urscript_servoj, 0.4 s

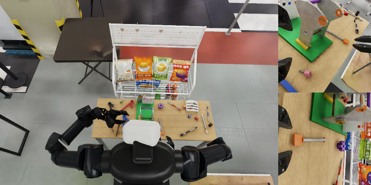R joints 145 -120 -54 -119 -40 -35 -76, 246 -184 30, 85 10 -51, 11 -99 0, 48. L joints -20 60 -40 -104 -14 -30 -46, 370 106 115, 11 -75 -65, -56 50 -66, 63. Camera -112 20 1347, 50 -1 -86, 0 -100 1
servoj([2.5248, -2.0926, -0.9424, -2.0854, -0.6994, -0.6196, -1.3330]) # right
rq_move(125) # right
servoj([-0.3453, 1.0536, -0.6943, -1.8074, -0.2447, -0.5280, -0.7994]) # left
rq_move(83) # left

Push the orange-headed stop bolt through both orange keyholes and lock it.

servoj([2.5866, -2.0712, -1.0170, -2.0926, -0.6940, -0.5915, -1.3040]) # right
rq_move(127) # right
servoj([-0.2657, 1.0946, -0.6501, -1.8240, 0.0092, -0.3726, -0.8246]) # left
rq_move(38) # left
